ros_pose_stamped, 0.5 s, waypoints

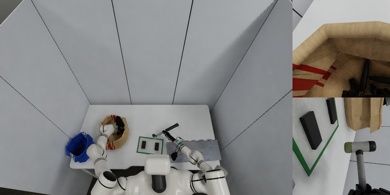R 426 -76 104, 74 58 -35, 22 29 93, 13. L 480 307 40, 37 -8 -93, -81 -52 -27, 35. Camera -104 41 1459, 54 1 -84, -2 -100 -3
right_pose: {position: {x: 0.4262, y: -0.0755, z: 0.1039}, orientation: {x: 0.325, y: 0.754, z: 0.502, w: 0.272}}
right_gripper: {position: 0.0129}
left_pose: {position: {x: 0.4801, y: 0.3072, z: 0.0399}, orientation: {x: -0.853, y: 0.486, z: -0.183, w: 0.056}}
left_gripper: {position: 0.0348}

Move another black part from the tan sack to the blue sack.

right_pose: {position: {x: 0.4262, y: -0.0752, z: 0.1049}, orientation: {x: 0.325, y: 0.754, z: 0.502, w: 0.271}}
right_gripper: {position: 0.0000}
left_pose: {position: {x: 0.4820, y: 0.3031, z: 0.0319}, orientation: {x: -0.854, y: 0.484, z: -0.184, w: 0.055}}
left_gripper: {position: 0.0104}
